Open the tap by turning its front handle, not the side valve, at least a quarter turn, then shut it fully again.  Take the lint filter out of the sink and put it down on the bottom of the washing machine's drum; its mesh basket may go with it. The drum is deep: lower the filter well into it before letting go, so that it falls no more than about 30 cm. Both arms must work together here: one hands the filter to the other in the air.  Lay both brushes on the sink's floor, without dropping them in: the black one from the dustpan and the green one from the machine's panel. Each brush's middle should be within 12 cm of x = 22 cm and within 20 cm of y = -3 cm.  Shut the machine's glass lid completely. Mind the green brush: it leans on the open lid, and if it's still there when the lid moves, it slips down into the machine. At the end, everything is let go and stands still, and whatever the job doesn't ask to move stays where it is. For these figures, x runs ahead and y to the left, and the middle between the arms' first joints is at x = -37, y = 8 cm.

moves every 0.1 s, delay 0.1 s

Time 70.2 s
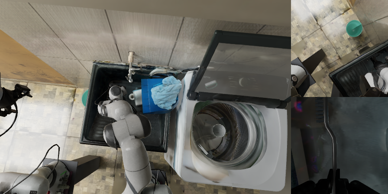C577 R437864324483598502597517481007e479710258 L363702288500600500562500579087e351647170

R499505498
R499503499
hold
hold
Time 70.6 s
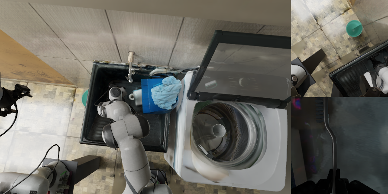C577 R436866324483598503597517481007e478711258 L363702288500600500562500579087e351647170

R501500500500501500523
R501500500500501500523
R500499499500500500522
R500499499500500500513
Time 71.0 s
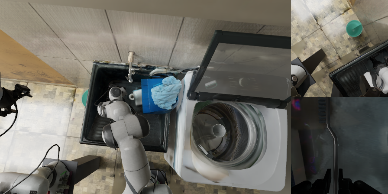C577 R437866324483598503597517481021e478711258 L363702288500600500562500579087e351647170

hold
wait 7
R500477498
R500455498
R499433495
